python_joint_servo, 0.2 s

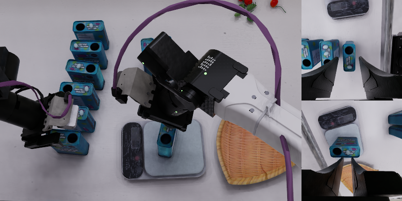R joints 49 106 99 -61 -12 -27, 247 12 167, 7 39 -92, 98 -20 -1, 19. L joints 5 84 63 -77 39 101, 226 247 133, -4 -64 -77, -100 5 1, 53. Camera 1 13 855, 39 5 -92, 4 -100 -4
right.servo_j([0.847, 1.857, 1.725, -1.073, -0.207, -0.466])
right.gripper.move(0.019)
left.servo_j([0.084, 1.466, 1.108, -1.348, 0.686, 1.764])
left.gripper.move(0.053)

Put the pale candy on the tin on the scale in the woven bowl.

left.servo_j([0.082, 1.468, 1.108, -1.344, 0.679, 1.757])
left.gripper.move(0.052)
